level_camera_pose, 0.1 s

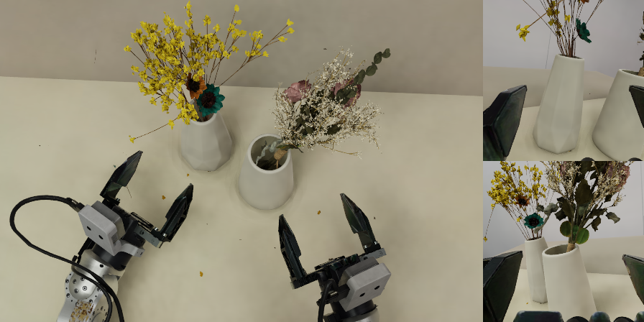R 91 774 223, -35 -22 91, 90 19 39, 81. L -104 801 281, 53 -25 81, 80 -18 -57, 81. Camera 918, 0 94 35, 100 0 0
R523694306465478591590519539081 L474700320553475581580482443081

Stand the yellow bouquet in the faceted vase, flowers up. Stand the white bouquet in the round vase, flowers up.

R523694306465479591590519539082 L474700320552475582580482443082
